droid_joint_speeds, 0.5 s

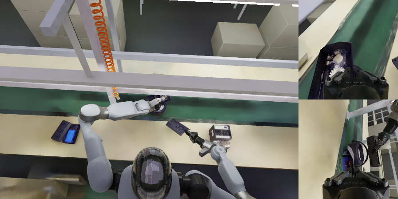R joints -107 28 43 113 -29 27 -10, 411 -254 162, 66 64 -39, 43 10 90, 5. L joints -24 -62 83 -89 -81 26 -10, 622 -74 187, 54 -49 -68, -83 -48 -30, 9. Camera -87 14 1412, 52 1 -86, 5 -100 2

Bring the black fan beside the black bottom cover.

[0.00, 0.00, 0.00, 0.00, 0.00, 0.00, 0.00, 1.00, 0.00, 0.00, 0.01, 0.00, 0.00, 0.00, 0.00, 1.00]
